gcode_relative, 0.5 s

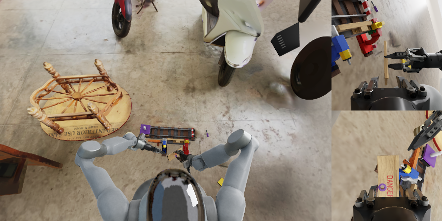R 374 -49 168, 37 48 -79, 77 33 55, 48. L 373 46 218, -18 -81 -57, -36 -48 80, 40. Camera 46 17 1541, 47 1 -88, 0 -100 -1

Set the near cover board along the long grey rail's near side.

T1 G91 G1 X0.5 Y0.0 Z0.2 A0.0 B0.0 C0.0 S2.8
T2 G91 G1 X5.0 Y-37.1 Z-22.4 A0.0 B0.0 C0.7 S23.5
